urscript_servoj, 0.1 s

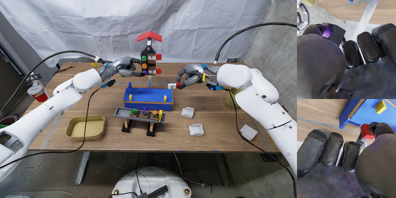R joints -51 -36 -11 -119 -33 -15 43, 544 -107 176, -2 35 -93, -100 7 5, 9, tips -63 -156 216, -65 -174 217, -31 -144 124, -10 -148 122, 4 -150 110. L joints 32 38 32 -82 -1 -19 -15, 602 61 212, -2 -87 -50, 100 -2 1, 38, tips -53 138 227, -52 187 228, -23 143 133, -4 147 129, 10 155 118. Camera 42 15 612, 69 3 -73, 3 -100 -1
servoj([-0.8914, -0.6341, -0.1937, -2.0706, -0.5834, -0.2556, 0.7536]) # right
rq_move(232) # right
set_thumb([-0.063, -0.156, 0.216]) # right
set_index([-0.065, -0.174, 0.217]) # right
set_middle([-0.031, -0.144, 0.124]) # right
set_ring([-0.010, -0.148, 0.122]) # right
set_little([0.004, -0.150, 0.110]) # right
servoj([0.5569, 0.6641, 0.5649, -1.4243, -0.0166, -0.3338, -0.2563]) # left
rq_move(153) # left
set_thumb([-0.053, 0.138, 0.227]) # left
set_index([-0.052, 0.187, 0.228]) # left
set_middle([-0.023, 0.143, 0.133]) # left
set_ring([-0.004, 0.147, 0.129]) # left
set_little([0.010, 0.155, 0.118]) # left

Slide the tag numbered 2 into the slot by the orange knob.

servoj([-0.7174, -0.5990, -0.2698, -2.0678, -0.6166, -0.3895, 0.8420]) # right
rq_move(255) # right
rq_move(187) # left
